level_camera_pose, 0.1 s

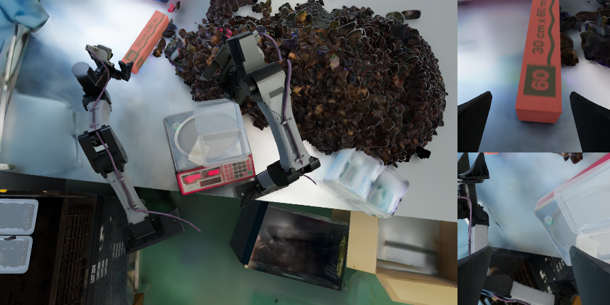R 22 716 350, -37 81 45, 76 54 -35, 87. L -347 974 571, 39 14 91, 92 -1 -39, 87. Camera 1070, 8 98 20, 100 -9 0
R505679337463581545576554465087 L413744393539514591592499461087

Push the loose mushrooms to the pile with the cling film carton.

R505679338463581545576554465087 L413745392539515591592498461087
